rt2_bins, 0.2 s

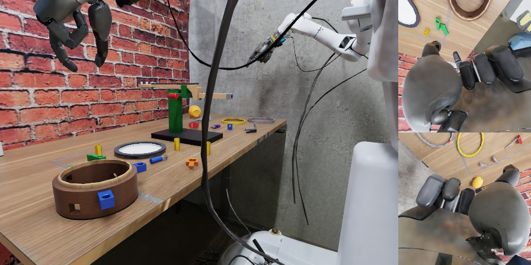R 486 -495 343, 17 35 -92, -59 79 19, 95, tips -81 -110 227, -78 -230 224, -30 -140 134, -6 -137 139, 10 -146 127. L 476 538 278, 16 -35 -92, 48 84 -24, 34, tips -59 149 219, -60 194 219, -28 153 120, -7 157 116, 12 161 110. Camera 28 820 242, 52 -83 -22, -85 -53 0

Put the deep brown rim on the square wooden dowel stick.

0 128 128 128 128 128 128 0 128 128 128 128 128 128 128 128 128 128 128 128 128 128 128 127 142 110 138 133 132 161 128 128 128 128 128 128 128 128 128 128 128 128 128 128 128
